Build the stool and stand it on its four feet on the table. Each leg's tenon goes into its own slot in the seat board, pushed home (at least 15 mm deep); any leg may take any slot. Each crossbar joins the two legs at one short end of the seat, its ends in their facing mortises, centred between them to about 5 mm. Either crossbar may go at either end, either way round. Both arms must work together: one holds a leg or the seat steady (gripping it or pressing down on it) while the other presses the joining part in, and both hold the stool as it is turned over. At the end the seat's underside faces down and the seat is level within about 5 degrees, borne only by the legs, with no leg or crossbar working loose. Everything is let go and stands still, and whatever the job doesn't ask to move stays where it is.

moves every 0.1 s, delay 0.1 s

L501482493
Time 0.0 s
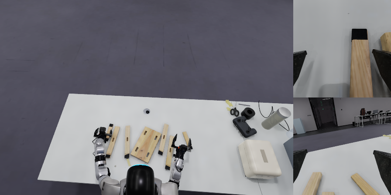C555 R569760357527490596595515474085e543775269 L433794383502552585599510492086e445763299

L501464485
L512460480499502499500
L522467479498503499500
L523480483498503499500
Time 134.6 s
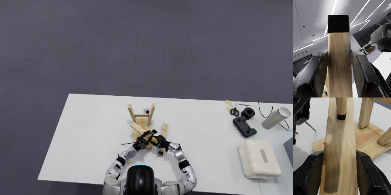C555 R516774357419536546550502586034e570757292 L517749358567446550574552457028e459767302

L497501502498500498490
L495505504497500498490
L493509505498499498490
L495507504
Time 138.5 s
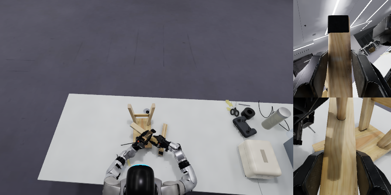C555 R516773357418535546550501587034e570757292 L515750359566445551575550457028e460767302

R501503500 L502501499
R501502500
R501502500
hold
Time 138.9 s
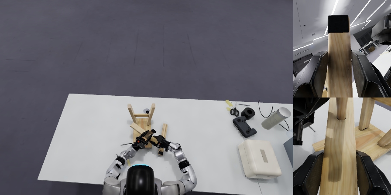C555 R516774357419535546550502587034e570757292 L515750359567446551575551457028e460767302

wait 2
L500500500
L499501501499499501490
R500500500501501500527 L499502502
R500500500501501500527 L499503503498498501490
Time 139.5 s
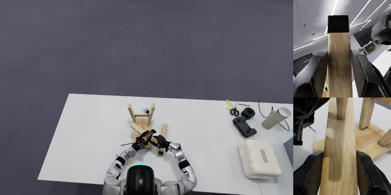C555 R516774357418535546550502587036e570757292 L515751359567446551574551457028e460767302

R500500500500501500523 L499503503
R503503500499501499505 L498498501
R514498493 L498495500
R526492486 L498495499
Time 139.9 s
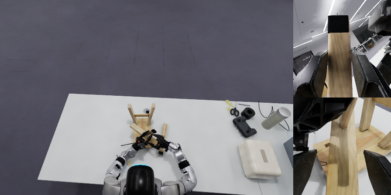C555 R517774357419535547550501586060e571756291 L516753360567449554574552457028e460767302

R524488486 L498495499
R521486492500504501500 L498496500
R520489495498508501500 L498497501
R520495499496513499500 L486490501
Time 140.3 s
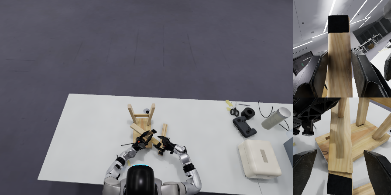C555 R526771352421536549554502584060e575754286 L516752359567448553574551457028e458767301

R515498505496516499500 L474482502
R510499506497514499500 L474478500
R512502507496516498505 L473482504497501503490
R514503507495518498505 L468489509494500507490
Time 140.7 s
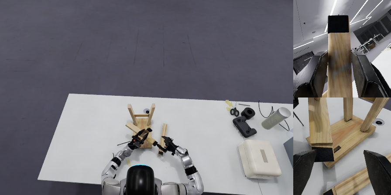C555 R530771354430539560566504575061e576753283 L508747360567449553574552457028e452766300

R516504508494520498500 L463496515492500510490
R516505508494521498500 L463502518490499512490
R516506508493521498500 L463506520489499513490
R515506508493521498500 L463504520489499514490
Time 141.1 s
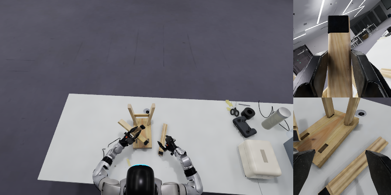C555 R535772357447545572582506556065e575755283 L496748364574465558566557451028e442761299

R513508507494521497505 L475500515493499508490
R512511506493521497505 L486499509497498503490
R509514506493520497500 L495498504
R508516506493520497500 L496497504
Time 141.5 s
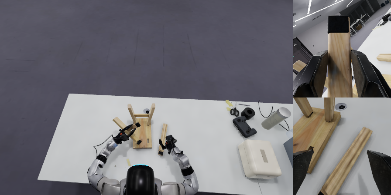C555 R539774361468551580594506533069e570759286 L489749368577477560560559446028e437757299

R506521505493521497500 L496498504
R505525505492521496500 L495498504
R501526504493519496500 L497497502
R500524503494516496500 L498498501
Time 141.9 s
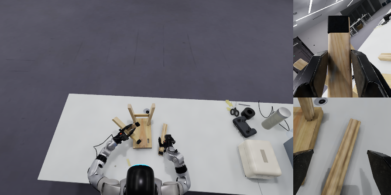C555 R540781363492558581600506505069e561765290 L488749369576476561561559447028e437757299

R500520503495513496500
R500512502497508497500
R500510502497506497500
R499509501498505498500
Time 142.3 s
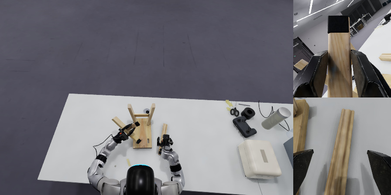C555 R540785364504561579600504492069e556768292 L488748369576476561561559447028e437757299

R496510502498506498500
R497510502498506498500e485505503
R497510502498506498500
R498509501498505497500
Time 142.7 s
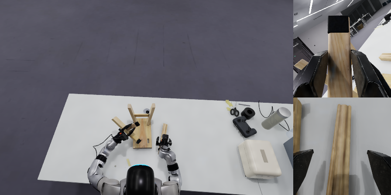C555 R540789365511563577599503483069e552769293 L488748369576476561561559447028e437757299

R499505501498503497500
R497502501
R496501500
R496502499
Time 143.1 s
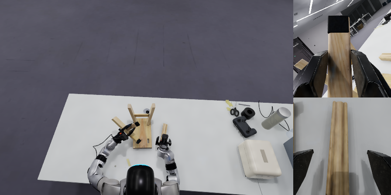C555 R541790365515564575598501479069e550770293 L488748369576476561561559447028e437757299

R495501500
R496501500
R498501500
hold
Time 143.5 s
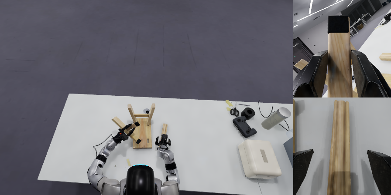C555 R540790365515564575598501480069e549770293 L488748369576476561561559447028e437757299

hold
hold
hold
R500507499496501502491
R500515498491501503491
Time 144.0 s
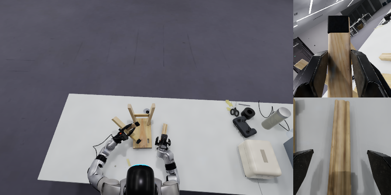C555 R540791365515565575598500480066e549770294 L488748369576476561561559447028e437757299

R500520498491501503493
R500521498494501502500
R500521499497501502500
R500521500
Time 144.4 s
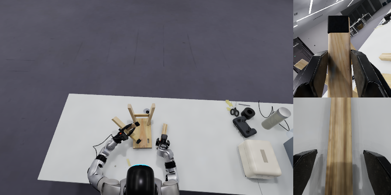C555 R540797365514571569598501479059e549770294 L488748369576476561561559447028e437757299

R500514500500500500460
R500506500500500500460
R501501500500500500460
R501501499500500500468
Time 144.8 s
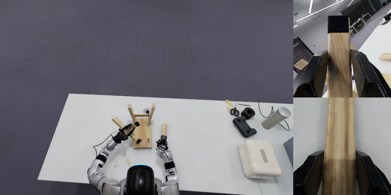C555 R539801365514571569598501479034e549770294 L488748369576476561561559447028e437757299

R501501499500500500467
R501501499500500500467
hold
hold
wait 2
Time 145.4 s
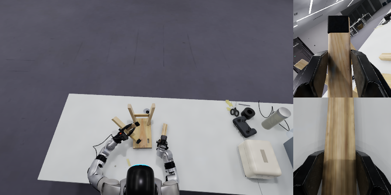C555 R540801365514571569598501479034e549770294 L488748369576476561561559447028e437757299

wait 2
R500486499
R499471499500499500490
R498466501
R490462502507493506490
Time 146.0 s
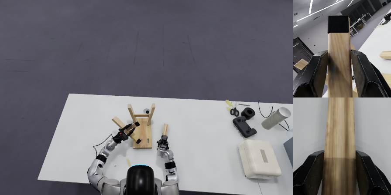C555 R540795364515572568598499480034e549770294 L488748369576476561561559447028e437757299

R486463500510489508490
R482461499513484510490
R479462498513482511490
R478463497514482511490
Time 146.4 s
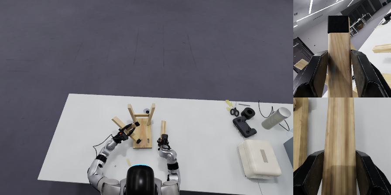C555 R537784363498565576600509495034e552769293 L488748369576476561561559447028e437757299

R478462497514482511490
R479463498514482511490
R480462499514482512490
R480464500514483512490
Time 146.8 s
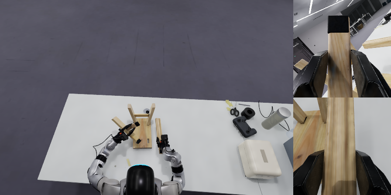C555 R531775361477554581597517516034e557767291 L488748369576476561561559447028e437757299

R481463501514483512490
R482464503514483511490
R484464504514483511490
R484465505515483511490
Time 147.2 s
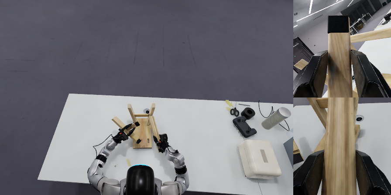C555 R524765360453538579588526540034e562765290 L488748369576476561561559447028e437757299

R486466507515484512490
R485466507515484511490
R486467507514484511490
R486467507514484511490
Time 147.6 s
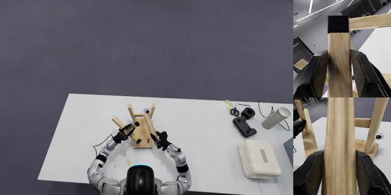C555 R517755362431518570572528564034e564763292 L488748369576476561561559447028e437757299

R487468507514484511490
R489471507513486509490 L508507501
R492476506511489507490 L514513501
R495480504508492506490 L518516501
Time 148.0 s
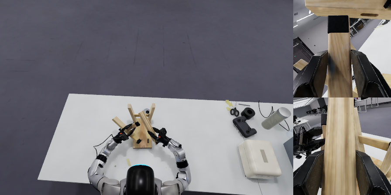C555 R512747363418502558556526579034e564761296 L490750369575476561561559448028e438758299

R496482503507494506490 L516515500
R497483503506495505490 L512511500
R498486503505497504490 L511505499
R500489503504499503490 L510500498
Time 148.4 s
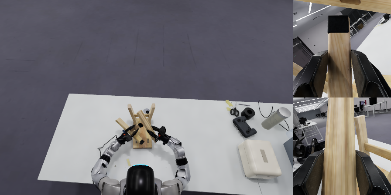C555 R511745364415497552550524583034e563760298 L494754369575476561561560448028e441760300

R501490502503500502490 L510497498
R501490502503501502490 L511495497
R501490502503501502490 L511495497
R501490502503501502490 L511495497
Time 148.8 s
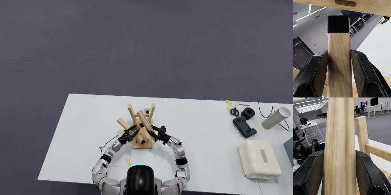C555 R511745364415496552550524583034e563760298 L496753369575477562561560448028e441760300

R501490501503500502490 L508497498
R501493501 L505498498
R501496500 L504499499
R500498500 L504499498
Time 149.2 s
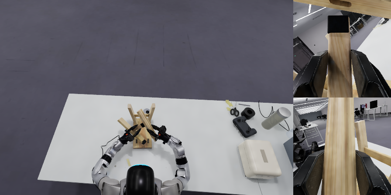C555 R511743364415494552550523584034e563760299 L497752369575477562561560448028e442760301

L504499499
L503500499
L502500499
L502500499
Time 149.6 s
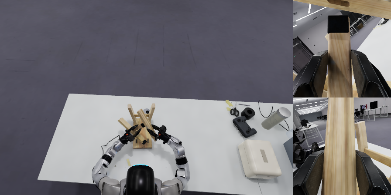C555 R511742364415493552550523584034e563760299 L498752369576477561561560448028e442760301

hold
hold
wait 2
L502494500502503500490
L504489500503504499490
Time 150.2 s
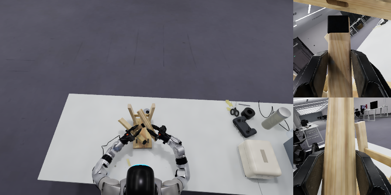C555 R511742364415493552550523584034e563760299 L498752369576476561561560448028e442760301

L504488500503504498490
L503491500501502498490
L502492500
L502493500
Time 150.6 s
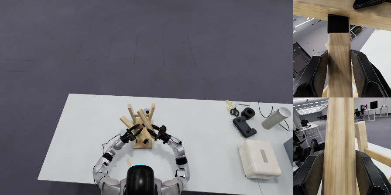C555 R511742364415493552549523584034e562760299 L500748368578473556559561447028e443759303

L499495498
L497496497
L496496495
R501502500 L496497494
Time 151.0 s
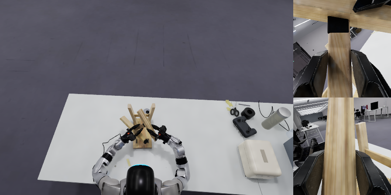C555 R511742364415492551549523584034e562760299 L500747368578474557559561447028e442759302

R501502501 L498498494
R502502502 L499499495501501498490
R502502502 L501501496501502498490
R502501502 L503502495502503498490
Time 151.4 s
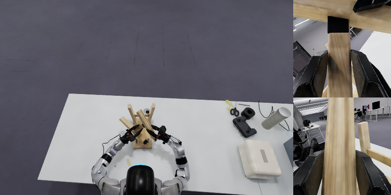C555 R510742363414492550547523585034e562760299 L500747367578474557559561447028e441759301

R502501502 L504503495503503498490
R502501502 L505503495503503498490
R502500502 L505501497503504498490
R502500501 L505498498504505498490
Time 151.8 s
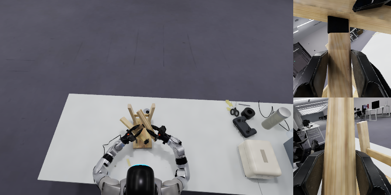C555 R510742364414493551548523584034e562760299 L500748367577470557561559448028e443760302

L505496500504506498490
L505495500505506497490
L503496499503505498490
L501498498502503499490
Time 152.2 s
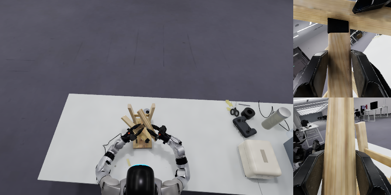C555 R511742364415493552549523584034e563760299 L502747368579466551560560447028e446760305

L500499497
L500499497
L501499497
L501499497
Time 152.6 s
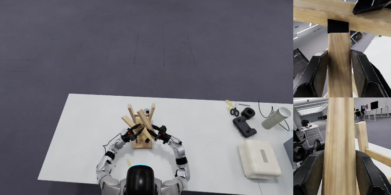C555 R511742364415493552549523584034e563760299 L502747368579466551560560447028e447760305

L501499498
L501499498
hold
L501498499
L501497499500500500490
L503495498
